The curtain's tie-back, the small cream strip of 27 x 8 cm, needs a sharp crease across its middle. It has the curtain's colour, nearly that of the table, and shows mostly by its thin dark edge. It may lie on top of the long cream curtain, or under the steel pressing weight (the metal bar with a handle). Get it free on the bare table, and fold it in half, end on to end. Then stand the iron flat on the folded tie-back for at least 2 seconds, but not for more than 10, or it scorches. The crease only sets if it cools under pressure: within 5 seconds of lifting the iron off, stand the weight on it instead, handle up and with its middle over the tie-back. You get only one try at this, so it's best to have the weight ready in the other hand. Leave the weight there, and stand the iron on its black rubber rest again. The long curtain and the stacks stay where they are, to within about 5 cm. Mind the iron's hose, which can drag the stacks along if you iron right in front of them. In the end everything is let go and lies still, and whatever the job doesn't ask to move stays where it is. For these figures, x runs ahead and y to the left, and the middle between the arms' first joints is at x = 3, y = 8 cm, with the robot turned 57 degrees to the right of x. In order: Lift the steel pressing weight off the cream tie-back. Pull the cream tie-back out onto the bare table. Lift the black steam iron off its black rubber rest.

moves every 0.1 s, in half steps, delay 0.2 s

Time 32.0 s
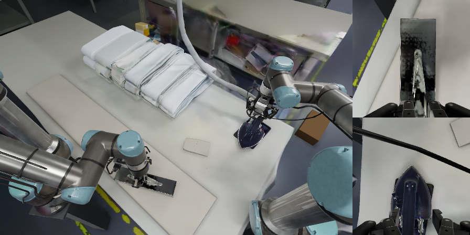C552 R597683388502600498420503560056 L462700319500600500526500597017

R510498499
R504498498
R502500498
hold
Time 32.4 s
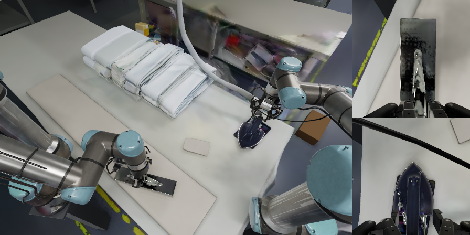C552 R600683388499600500421500561056 L462700319500600500526500597017

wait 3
R500526500
R502550498
R502582498500502500500
R504606496
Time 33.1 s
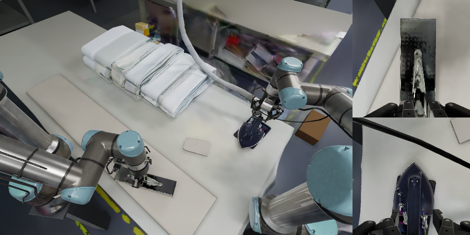C552 R600684388499600500421499561056 L462700319500600500526500597017

R504612496500504500500
R504610496
R502592498
R502574498
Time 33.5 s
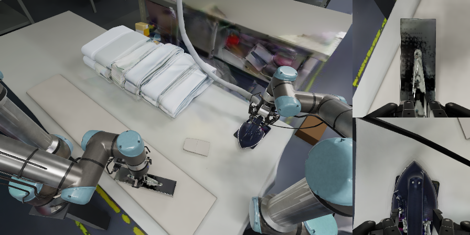C552 R601694387499600500422499562056 L462700319500600500526500597017

R502550500500502500460
R502532500500500500460
R502518500500500500460
R500510500
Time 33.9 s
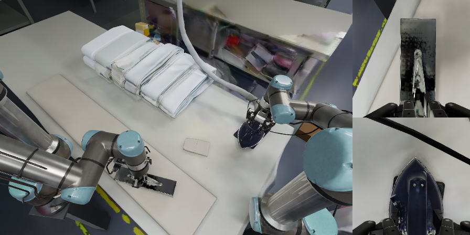C552 R601704387499600500422499563056 L462700319500600500526500597017

R500506500498500500460
R502504498498500498469
R502504498498500498469
R502504498498500498469
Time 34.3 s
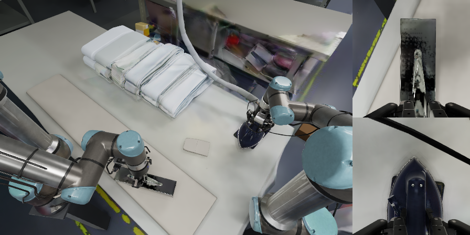C552 R600705387499600501422498563032 L462700319500600500526500597017

R502504498
R502504498
R502504498
R504504498
R504504498
R502504498
R502504498
R502504498
R502504498
R502504498
R502504498
R504504498
R500484498
R496464498
R474444494
R450424495
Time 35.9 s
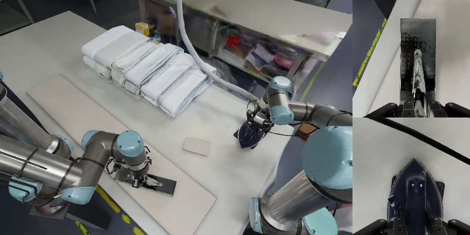C552 R600705387499600500422499563032 L462700319500600500526500597017

R411424490502504500490
R379432482502506500490
R348450473502510500490
R328464471502514500490
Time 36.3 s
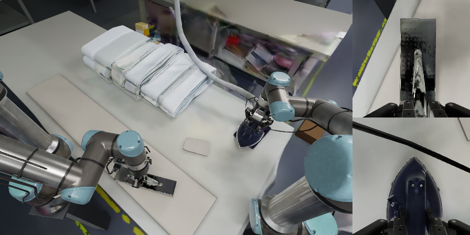C552 R595698385499600499422500563032 L462700319500600500526500597017

R316476467502516500490
R309486464502518500490
R305492462502520500490
R303498462500522500490
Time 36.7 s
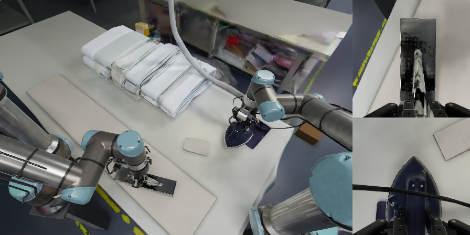C552 R576693382500600499426500567032 L462700319500600500526500597017

R307500462500520500490
R311504464500520500490
R330512467502516500490
R346520470502514500490
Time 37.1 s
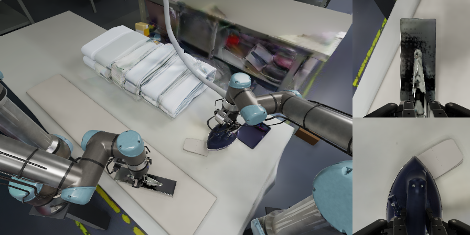C552 R553693377500600499432500573032 L462700319500600500526500597017

R376530478502510500490
R403536484
R433538490
R458536495
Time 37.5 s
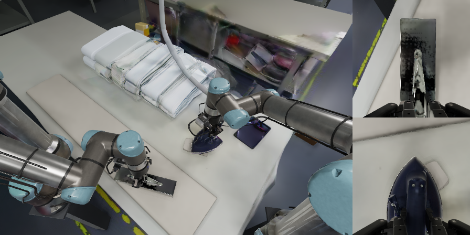C552 R534696373500600499437501577032 L462700319500600500526500597017

R474526500
R486516501
R492510501
R494504500
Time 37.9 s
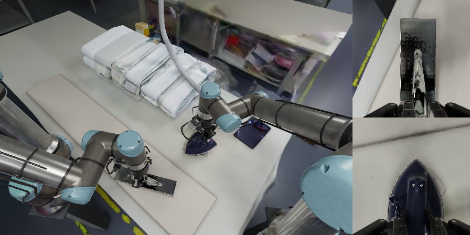C552 R528700372500600500438500578032 L462700319500600500526500597017

R496502500
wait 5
R500502502
R500504502
R500508502
R500508500
R500510500
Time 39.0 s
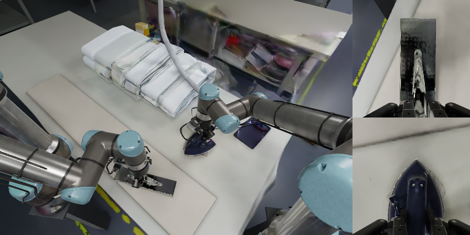C552 R527701372500600500438500578032 L462700319500600500526500597017

R502512498
R502514498
R502514498
R502512498
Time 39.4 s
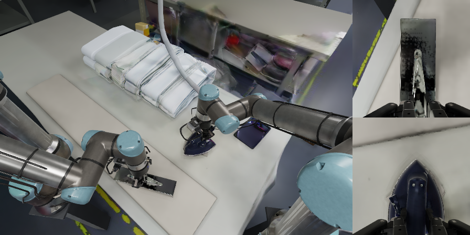C552 R527702372500600500438500578032 L462700319500600500526500597017

R502510498
R502510498
R502510498
R502510498
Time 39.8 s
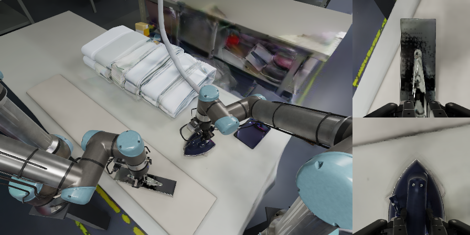C552 R527703372500600500438499578032 L462700319500600500526500597017

R502508498
R502508498
R502508496
R502506496
R502506496
R504506496
R504504496
R504504496
R504504496
R504504496
R504504496
R504502496
R504502496
R504502496
R504502496
R504502496
R502502496
R502502496
R502502496
R502502496
R502502496
R500500500
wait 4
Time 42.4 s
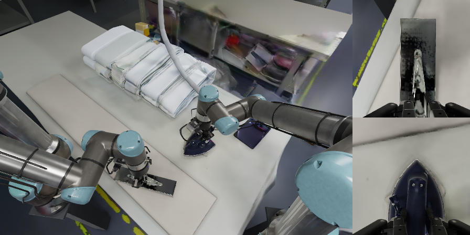C552 R527703373500600500438500578032 L462700319500600500526500597017

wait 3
R506480500
R510460501
R537442508 L523502521
R563428518 L547502541
R604432530502498502490 L585504571
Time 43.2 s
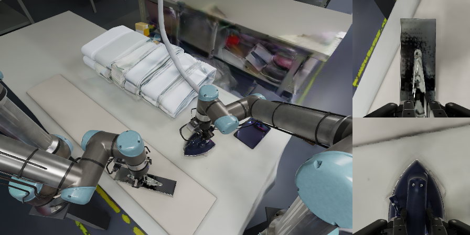C552 R527702372500600499438501578032 L462700319500600500526500597017

R639444537502496502490 L612506595
R667462544502494502490 L636508616
R687478546502492500490 L648508629
R697488548502490500490 L655510637
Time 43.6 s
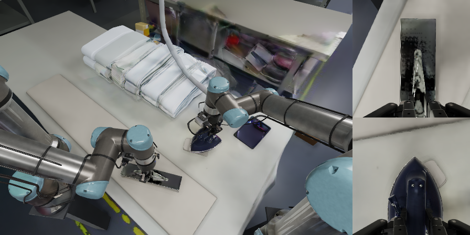C552 R538695376500600500437500578031 L470701325500600500526500597017

R701494549502488500490 L657510640
R705498549500488500490 L659510642
R705500549500488500490 L659510642
R701504549500488500490 L657512640
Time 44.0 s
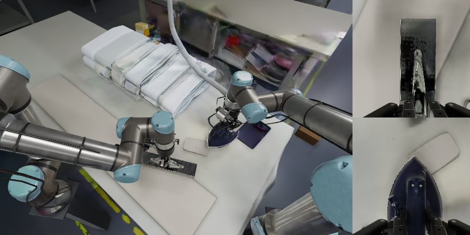C552 R560693382499600500434500575031 L488702341500600500526500597017

R697508546500488500490 L653514639
R679516541500490500490 L640520625
R663526538500492500490 L625524612
R630536530 L600532590
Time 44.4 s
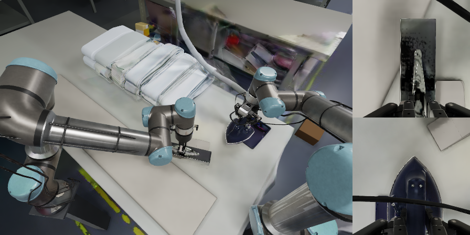C552 R584693388499600500430500571031 L507703358500600500526500597017

R604546522 L576538569
R571546514 L551542547
R547546509 L532542530
R526538504 L517536517
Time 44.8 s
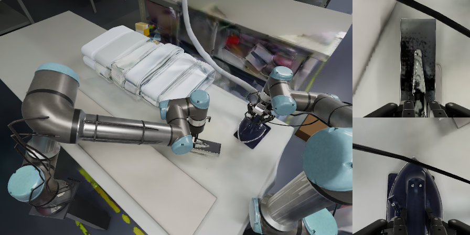C552 R601697392499600500428500569031 L520706369500600500526500597017

R514532501 L511530509
R508522499500500500525 L506520506500500500531
R506514498500500500525 L504514502500500500531
R504508498500500500525 L502508502500500500531
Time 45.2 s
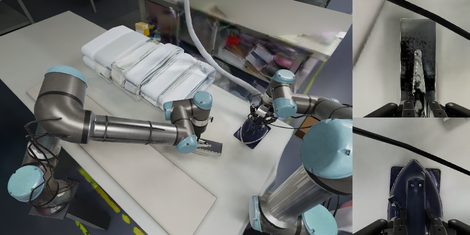C552 R605702393499600500428500569031 L523711372500600500526500597017

R504504498500500500525 L502504502500500500531
R502504496500500500517 L498504500500500500522
R502504496 L498504500500500500508
R502504496 L498504500
